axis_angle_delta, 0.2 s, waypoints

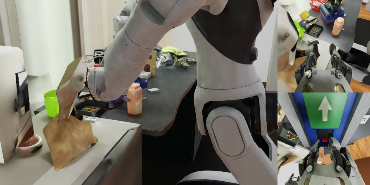R 403 -90 107, 0 -1 -100, -63 -77 0, 28. L 309 258 180, 43 -80 -42, -88 -47 0, 34. Camera -169 1136 543, 36 -86 -35, -92 -39 -1

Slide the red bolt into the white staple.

right position: -0.1 0.1 0.0; gripper: 2.8
left position: 0.0 0.0 0.0; gripper: 3.3
